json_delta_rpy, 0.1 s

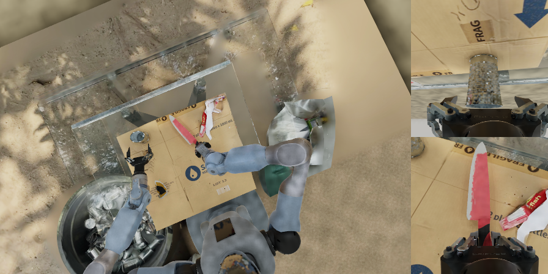R 479 -36 53, 40 15 -91, 35 -94 0, 23. L 602 258 102, 85 -18 -50, 21 98 0, 103. Camera 437 -67 1380, 5 -2 -100, -40 -92 0

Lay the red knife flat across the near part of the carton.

{"right": {"position": {"x": -2.4, "y": -0.6, "z": -0.7}, "rotation": {"roll": 0.0, "pitch": 0.1, "yaw": 0.6}, "grip": 0.00}}
